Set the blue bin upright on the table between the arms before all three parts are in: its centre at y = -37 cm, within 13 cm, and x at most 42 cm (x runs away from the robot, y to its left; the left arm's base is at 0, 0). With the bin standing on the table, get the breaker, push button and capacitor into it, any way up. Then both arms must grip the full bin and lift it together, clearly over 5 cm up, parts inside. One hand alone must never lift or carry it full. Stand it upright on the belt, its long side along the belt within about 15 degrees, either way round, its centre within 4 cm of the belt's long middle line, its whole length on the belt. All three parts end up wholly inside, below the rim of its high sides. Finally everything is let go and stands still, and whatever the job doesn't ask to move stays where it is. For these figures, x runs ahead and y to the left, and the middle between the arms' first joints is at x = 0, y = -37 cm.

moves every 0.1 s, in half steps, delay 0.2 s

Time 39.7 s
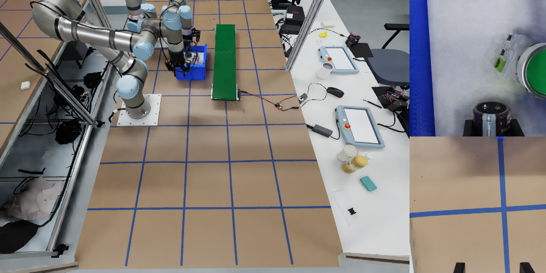C560 R457697462500600500600500493049 L462736556500600500493500400030

L506430498500500500519
L512396496
L528370491500516500500
L542354486500532500500
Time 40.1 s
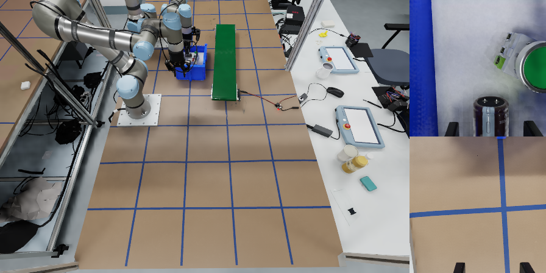C560 R457697462500600500600500493049 L462733556499600500494500400056

R495500514 L552368483499560498500
R492498529 L558386481499582498500
R481496572 L561410482499598498500
R471492609 L563430481502608499500
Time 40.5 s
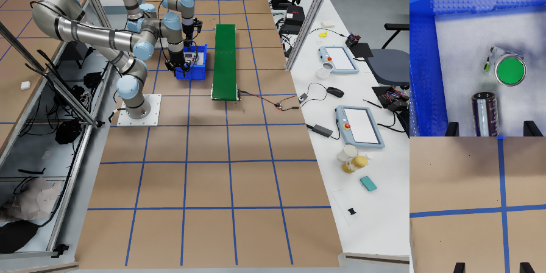C560 R457697462500600500600500493049 L467717555499600500482500402056

R461490651 L563446481502614499500
R450490684 L564460479502616499500
R447496697 L566468478500618500500
R445500701 L566474478500618500500
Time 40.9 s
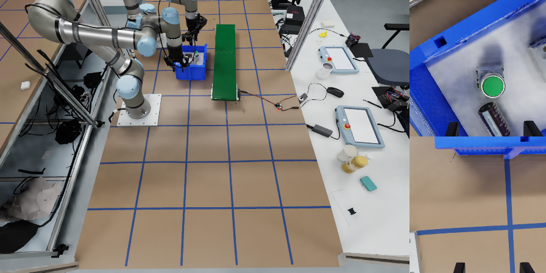C560 R454696474499600500600501493049 L474708552500600500442500418056

R449510685 L566480478500612500500
R452516670 L566484478500606500500
R461528639 L564488479500594500500
R468538611 L561492482500584500500
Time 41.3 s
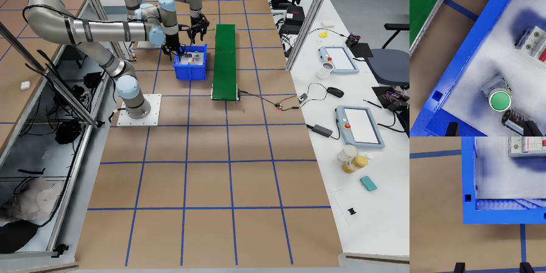C560 R449696494499600500600501493049 L481705550500600500413500450056

R479538576 L557494483500570500500
R487538547 L552496483500558500500
R492526526 L542498486500544500500
R497518512 L534498489500532500500
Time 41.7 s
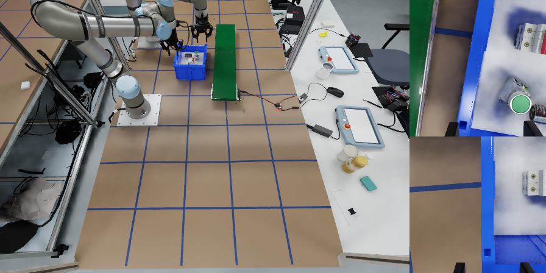C560 R444700511500600500600500493049 L489704548500600500401500490056

R498510507 L522498493500520500500
R500506503 L515498496500512500500
L508500497500506500500
L506500498
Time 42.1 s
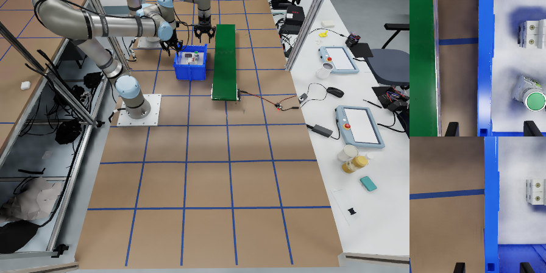C560 R444703514500600500600500493049 L493703546500600500400500505056

hold
hold
hold
hold
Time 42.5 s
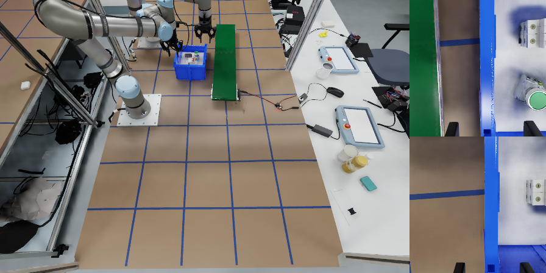C560 R444703514500600500600500493049 L494703546500600500400500507056

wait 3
R500512503 L499512498
R501526504 L499526496
R502554509 L500554493
R503578510 L497578490
R503586510 L496586488
R502586509 L497586490
R500570507 L497570492
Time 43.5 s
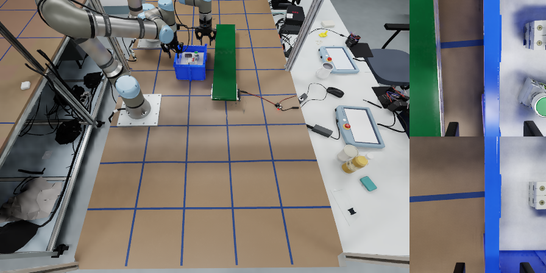C560 R444707514500600500600500493049 L495707546500600500400500507056

R501554504 L496556495
R500534503 L496536498
R500520500 L496524498
R500510500 L496514498
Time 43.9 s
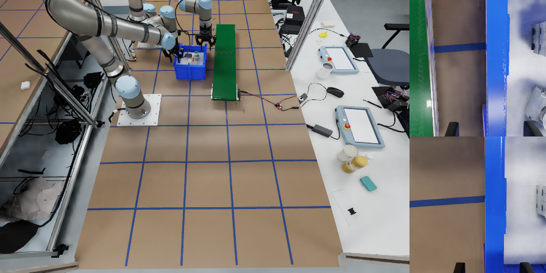C560 R444717516500600500600500493049 L495717544500600500400500507056

R500506500 L496508498
L496504498
L497502500
hold
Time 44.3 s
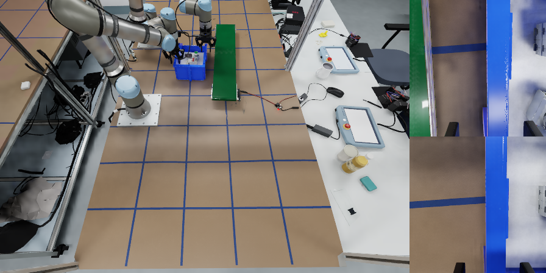C560 R444719516500600500600500493049 L495719544500600500400500507056

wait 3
R500498500500498500460 L498500501500498500460
R500498500500498500460 L500498500500498500460
R500498500500498500460 L500498500500500500460
hold
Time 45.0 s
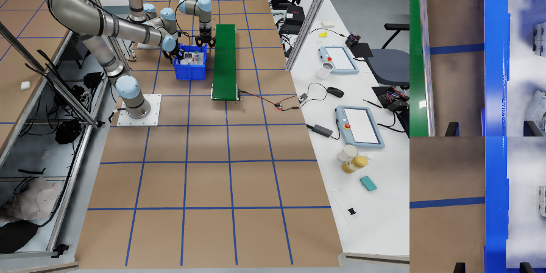C560 R444719516500600500600500493049 L494719544500600500400500507056

R500498500500500500461 L500498500500500500460
R500498500500500500477 L500498500499500498474
R501498502500500500485 L502498499499500498485
R501498502500500500485 L502498499499500498485
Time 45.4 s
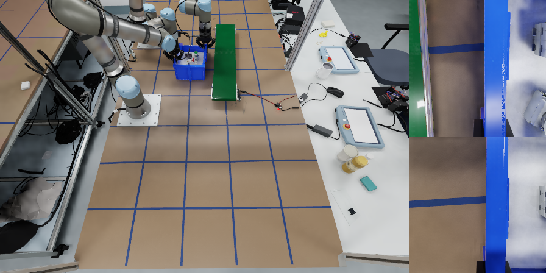C560 R444719515500600500600500494015 L494720544499600500400499506016

R501498502500500500485 L503498500500500500486
L501500502500500500486
L500500500500500500486
hold
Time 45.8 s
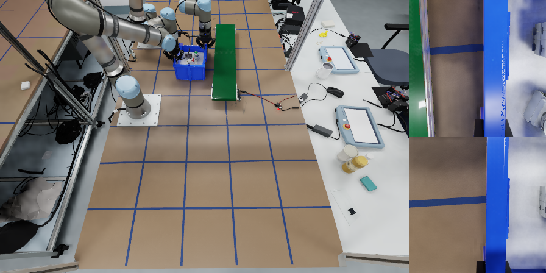C560 R444719516500600500600500494015 L494719544500600500400500507015

R500494500 L500492500
R500486500 L500486500
R500466500 L500464500
R500446500 L500444500
R504416499 L504414499
R509392498 L509390498
R532372496 L532372496
